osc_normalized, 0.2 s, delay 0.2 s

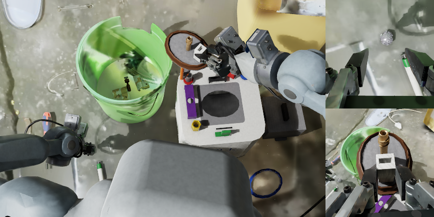R 452 -8 558, 39 66 -65, 86 -51 -1, 22. L 264 325 90, 18 0 -98, 0 -100 0, 50. Camera -5 9 1450, 32 5 -95, 16 -99 0

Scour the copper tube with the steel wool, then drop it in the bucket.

[0.000, 0.000, 0.000, 0.000, 0.000, 0.000, 1.00, 0.015, -0.004, -0.064, -0.005, 0.007, -0.021, 0.01]
